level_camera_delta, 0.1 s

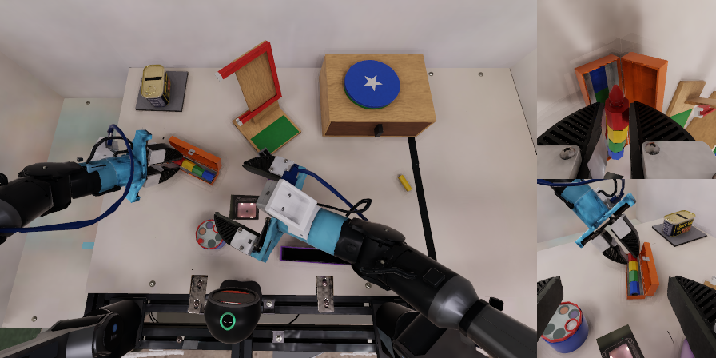R -60 425 99, -85 34 41, 44 0 90, 92. L -227 545 202, 48 75 45, 38 -65 66, 20. Camera 585, -1 96 28, 100 1 0

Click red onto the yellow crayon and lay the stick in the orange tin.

R500500500500500500501 L500501499500500500488
